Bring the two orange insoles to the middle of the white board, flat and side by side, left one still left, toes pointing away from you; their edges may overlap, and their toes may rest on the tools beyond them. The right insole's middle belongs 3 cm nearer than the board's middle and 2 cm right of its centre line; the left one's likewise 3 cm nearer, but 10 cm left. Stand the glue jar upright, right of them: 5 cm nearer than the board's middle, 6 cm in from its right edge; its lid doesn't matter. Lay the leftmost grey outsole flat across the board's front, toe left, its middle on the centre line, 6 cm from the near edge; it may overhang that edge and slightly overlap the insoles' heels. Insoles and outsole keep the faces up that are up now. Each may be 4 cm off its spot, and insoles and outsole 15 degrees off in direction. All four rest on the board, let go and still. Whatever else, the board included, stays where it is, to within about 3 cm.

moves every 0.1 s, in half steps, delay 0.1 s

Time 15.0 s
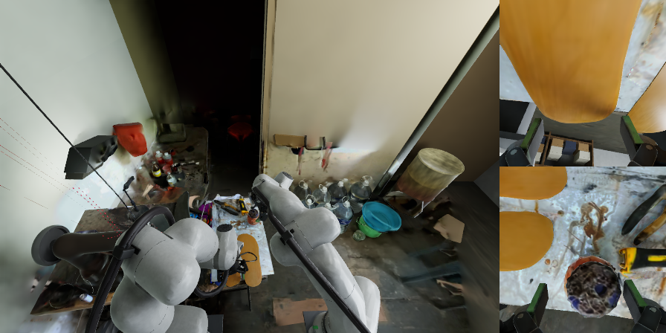C545 R507775414450585485470499595085e545655324 L483789329509593466593504537086e449630295

L491482480503488499500
L490486478501494498500
L489488475
L491488476
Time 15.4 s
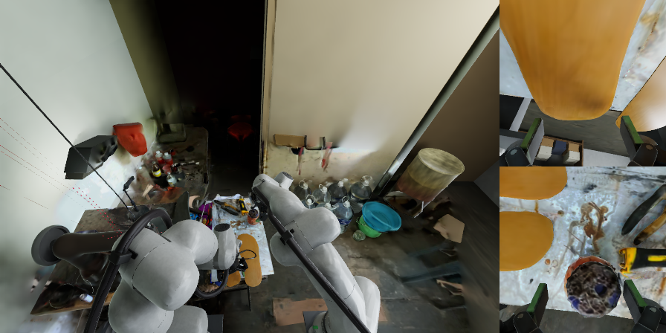C545 R507775414450585485470499595085e545655324 L483788330512594467591503542086e448629293

L491488476
L491486480
L496486488
L500488496
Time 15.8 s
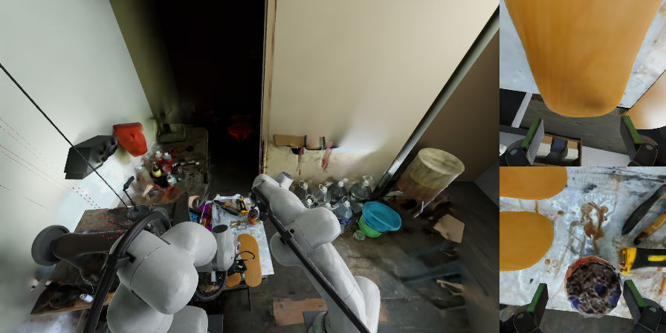C545 R507775414450585485470499595085e545655324 L482788327513593466590503544086e448629291

L504492500
L506498501
L504502500
L504504500
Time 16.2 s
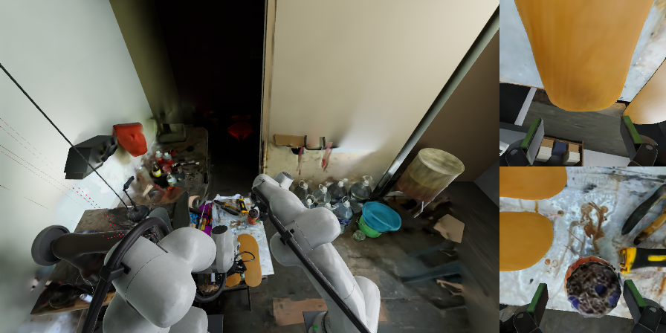C545 R507775414450585485470499595085e545655324 L482786327513594468591502542086e448628287

L503506499
L503506499
L503506499
L503506499
L503506499
L503506499
L503506499
L502504501
L503504502
L504502505
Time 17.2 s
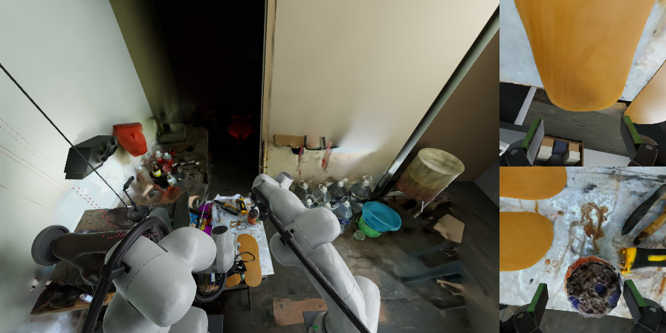C545 R507775414450585485470499595085e545655324 L482787326513594467591502542086e448628287

L503500507
L504500509
L502500508
L503500507
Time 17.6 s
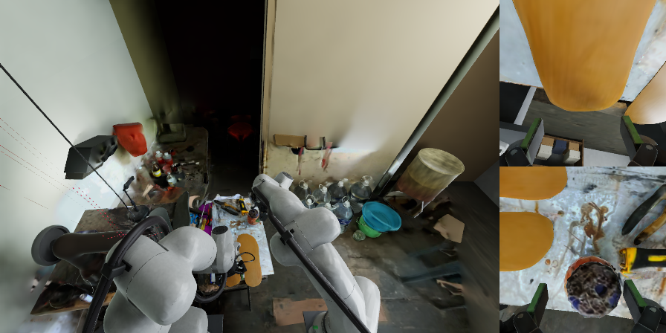C545 R507775414450585485470500595085e545655324 L482787326513594467591502542086e448628288

L500500504
hold
hold
L499506502
L501510503
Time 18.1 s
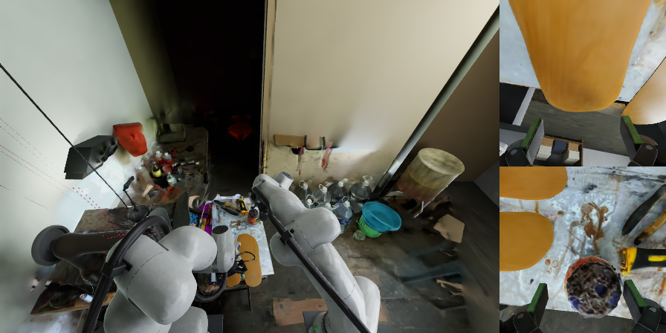C545 R507775414450585485470500595085e545655324 L483787327513594467590502543086e448628288

L503514502
L505518503
L504520500
L503522499
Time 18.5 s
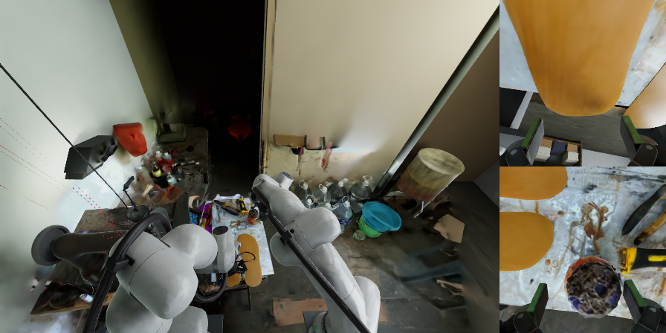C545 R507775414450585485470500595085e545655324 L483788327513594468590502543086e449629291

L501522498
L500522500
L500520500
L500520500
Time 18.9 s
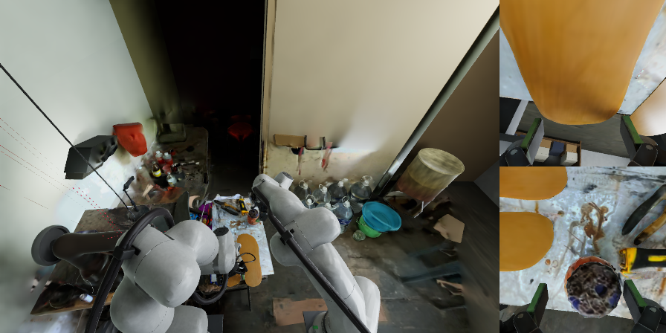C545 R507775414450585485470500595085e545655324 L483792327514594468590502544086e449630295

L499520502
L497520501
L497522501
L500500500500500500500
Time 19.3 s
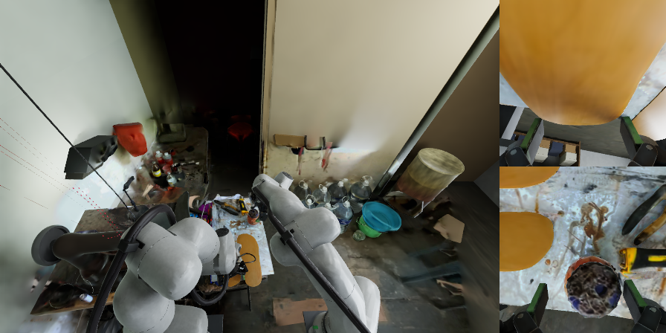C545 R507775414450585485470500595085e545655324 L484793327514594468590502544086e449631298

hold
L500498500
hold
L498500499
L498504499501504503500
L498504499
L498504499
L498504503
L498504508
L496506514
L493506519
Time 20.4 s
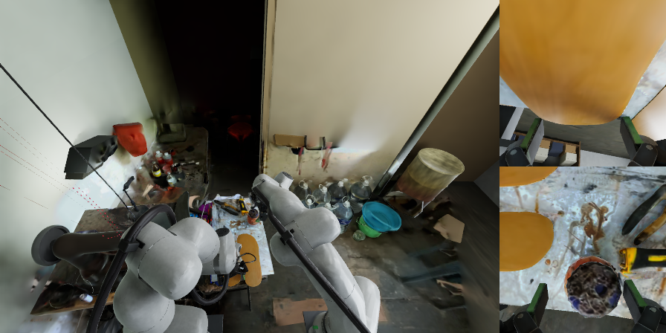C545 R507775414450585485470500595085e545655324 L484793328514594468590502544086e449631299

L489508522
L486508524
L483508525
L481506524
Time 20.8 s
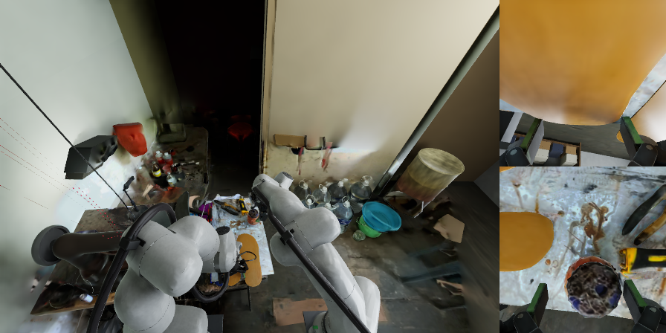C545 R507775414450585485470500595085e545655324 L484793330513594468590502544086e449631300

L482506519
L480502521
L479502523
L480502521
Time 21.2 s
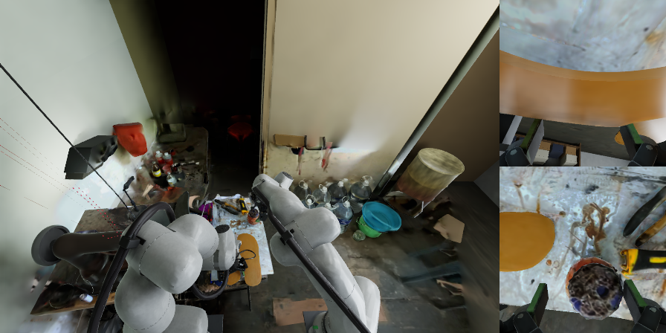C545 R507775414450585485470500595085e545655324 L483793332513594469590502544086e449631301

L480502521
L483502520
L485502517
L486504515
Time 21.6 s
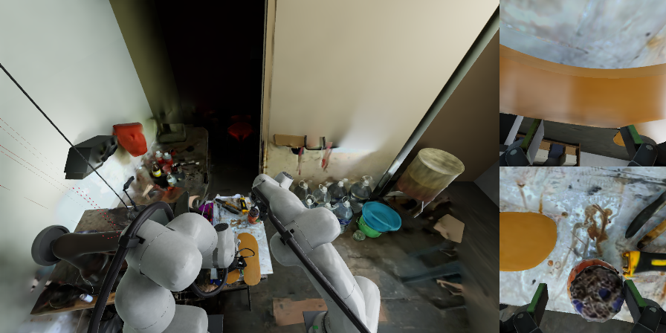C545 R507775414450585485470499595085e545655324 L482793334513594468590502544086e448632302

L487504513
L487502513
L500500500500500500500
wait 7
L501498498
L502496497
L503492490498500503500
L505486487
L508480484497502505500
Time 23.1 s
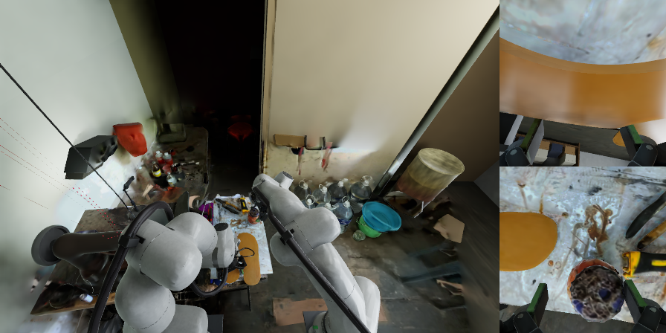C545 R507775414450585485470499595085e545655324 L482793334513594468589503545086e448632302

L509472482497506505500
L512470488498518503500
L510470494500526504500
L507472497501524503500
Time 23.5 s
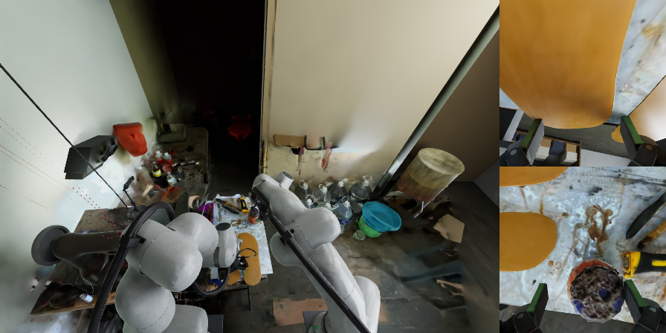C545 R507775414450585485470500595085e545655324 L484792333512593466590504542086e448632302

L506476501501528503500
L506478501501532503500
L507480504501536503500
L508484502502534501500
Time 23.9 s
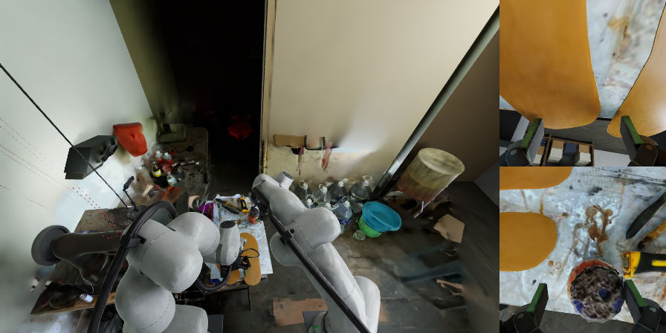C545 R507775414450585485470500595085e545655324 L486791334508594466595504532086e449632301

L506488501500530500500
L502490497499522502500
L499492495498516503500
L498494492496512502500
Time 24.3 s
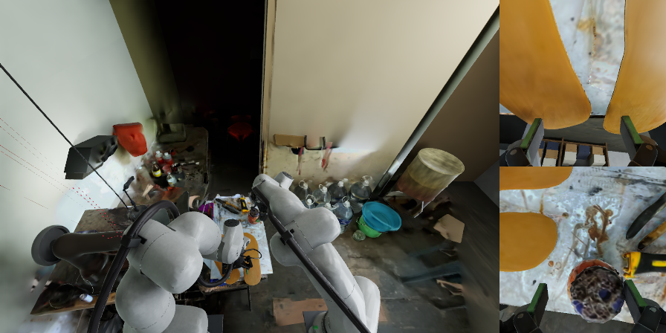C545 R507775414450585485470500595085e545655324 L487790336505594466597503523086e449632301

L498494492496510502500
L498494492496510502500
L498494492497510501500
L499496495499508502500
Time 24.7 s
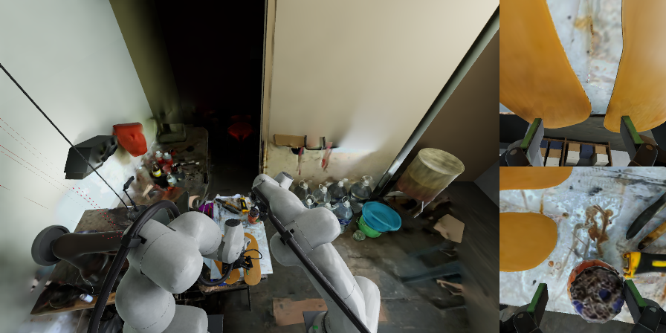C545 R507775414450585485470500595085e545655324 L487790335504594466598503520086e449632301

L498496496
L496496500
L495496501
L493498503
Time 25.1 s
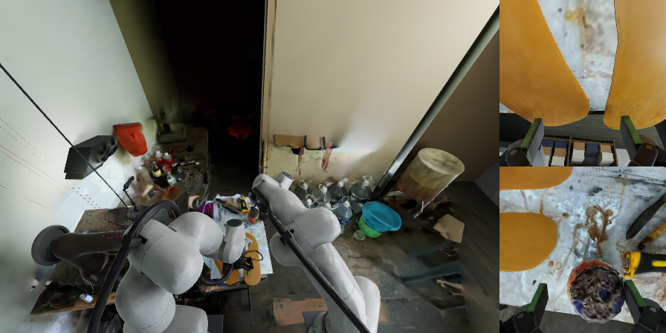C545 R507775414450585485470500595085e545655324 L488790334502594465598504517086e449632301

L495498501
L497498501
hold
hold
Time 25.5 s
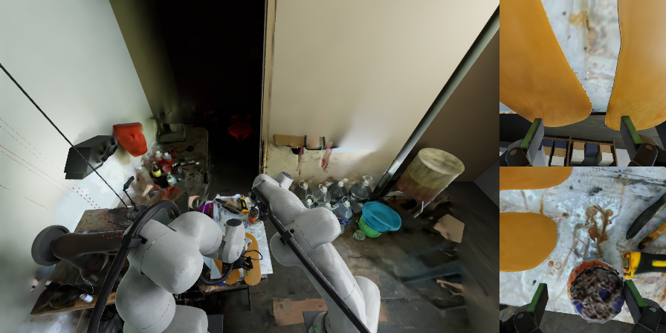C545 R507775414450585485470500595085e545655324 L487789335502594465598504517086e449632301

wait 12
L497500498
L498500496
L498500496500496500500
L496500495500490500500
L497500493500478500500
L497498493501468498500
L498498492502456497500
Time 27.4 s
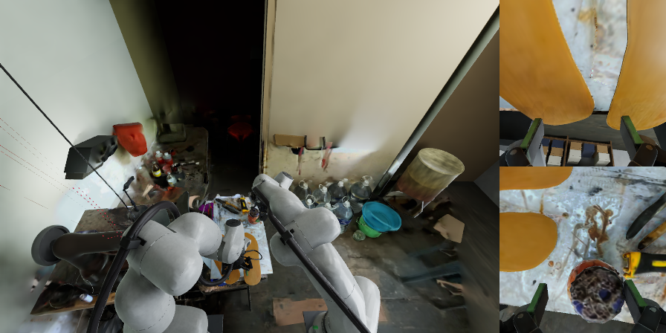C545 R507775414450585485470500595085e545655324 L487789334503594465597505522086e449631300

L497500493504450498500
L494500494504446498500
L493500496504446498500
L492500498505448499500
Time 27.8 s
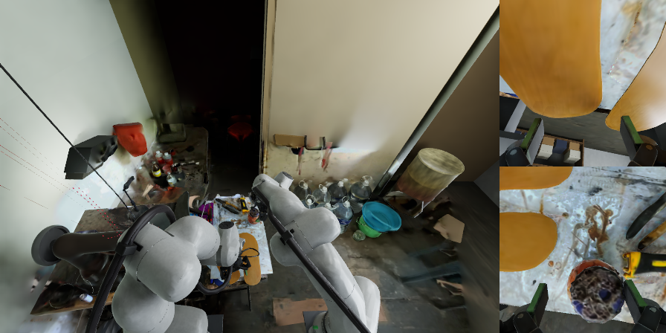C545 R507775414450585485470500595085e545655324 L487789332513593466590504544086e449630297

L492500498505452499500
L494500499504462500500
L497500501504470500500
L501500503504480500500
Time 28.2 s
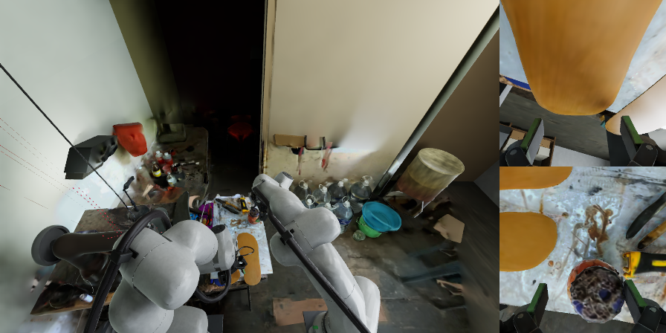C545 R507775414450585485470500595085e545655324 L485789331520593470578503563086e449629293

L505500503504488500500
L505502503504494500500
L507502504
L507502504
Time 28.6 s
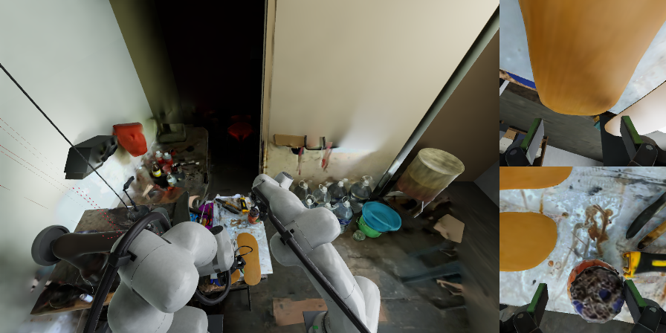C545 R507775414450585485470500595085e545655324 L485789331522593472575503566086e448629292

L504502500
hold
hold
hold
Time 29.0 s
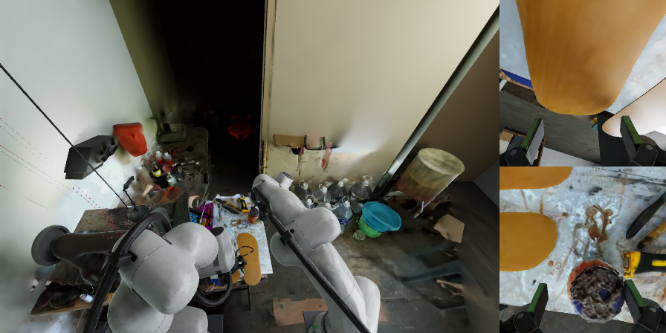C545 R507775414450585485470500595085e545655324 L486789331522594473574502567086e449629292

hold
hold
L497502501498502499500
L498506496498506499500
L496510491498512499500
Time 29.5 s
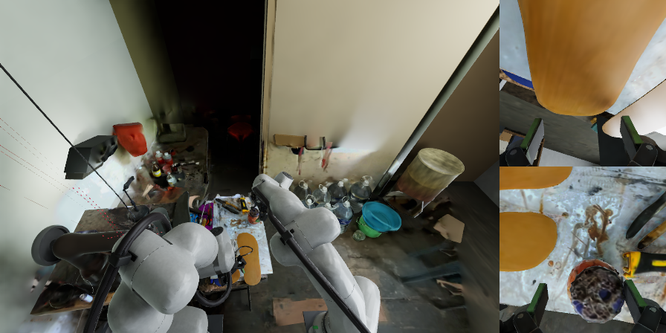C545 R507775414450585485470500595085e545655324 L485789331522594474573502568086e449629292

L494516487498516499500
L491520483498520499500
L489524484497522501500
L489528484499524502500
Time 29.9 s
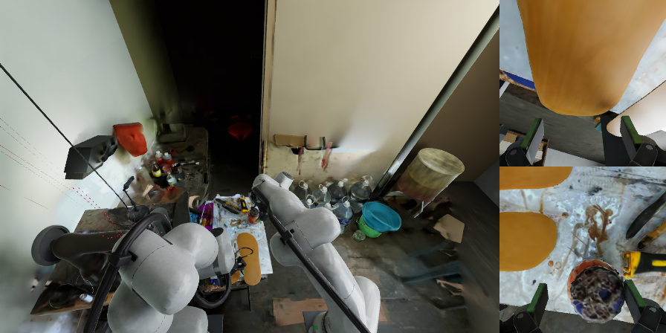C545 R507775414450585485470500595085e545655324 L485790329521594473576501565086e449629292

L490530485497524501500
L494530487497520501500
L497530489496516500500
L501530491496512500500
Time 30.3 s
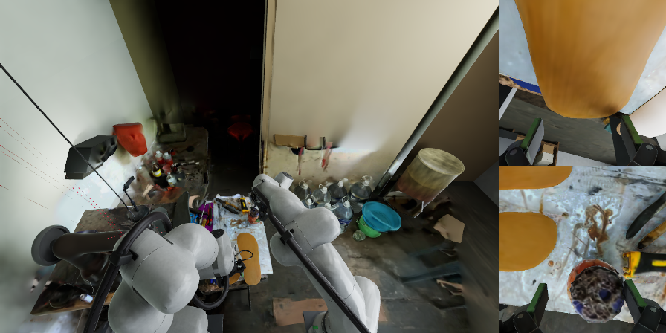C545 R507775414450585485470500595085e545655324 L483791328518594472581502559086e449629293

L502528492496510500500
L502526497496510500500
L503526502496510500500
L501524510497508498500
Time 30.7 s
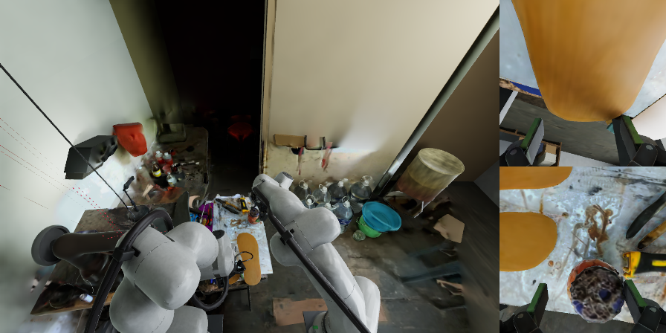C545 R507775414450585485470500595085e545655324 L483792327518594472582502557086e449630294

L501524517497508498500
L501522522497506498500
L499522525497506498500
L495524527494506499500
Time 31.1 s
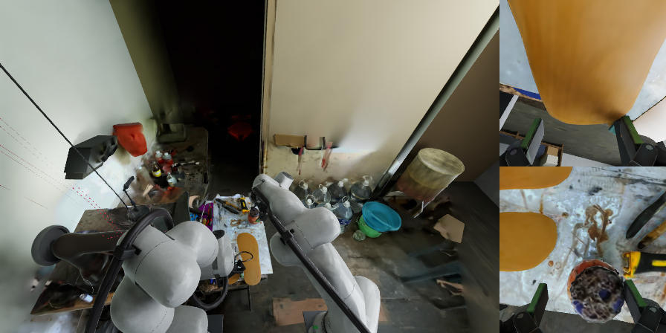C545 R507775414450585485470500595085e545655324 L482792328517595472583502556086e449630295

L494524526494504499500
L494526526494504499500
L495526525494502499500
L497526521494502499500
